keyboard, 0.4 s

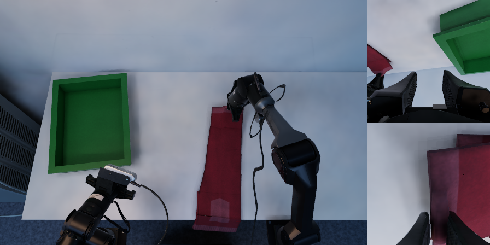R 175 989 443, -11 99 13, -8 12 -99, 11. L -189 882 175, 24 70 68, -94 -1 34, 33. Camera 1063, 0 93 36, 100 0 0

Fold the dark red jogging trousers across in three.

R> d1 f3 w15 i2 x11
